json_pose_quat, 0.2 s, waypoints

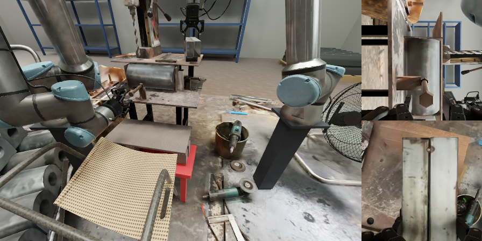R 470 -70 282, 0 0 -100, 4 -100 0, 78. L 82 251 79, 98 -21 1, -1 -1 100, 49. Camera -557 5 368, 83 -1 -56, -1 -100 0
{"right": {"position": [0.470, -0.070, 0.282], "rotation": [0.000, 1.000, 0.022, 0.000], "gripper": 0.078}, "left": {"position": [0.082, 0.251, 0.079], "rotation": [0.551, 0.551, 0.440, 0.447], "gripper": 0.049}}

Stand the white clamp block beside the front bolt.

{"right": {"position": [0.469, -0.070, 0.291], "gripper": 0.038}, "left": {"position": [0.083, 0.251, 0.079], "gripper": 0.050}}
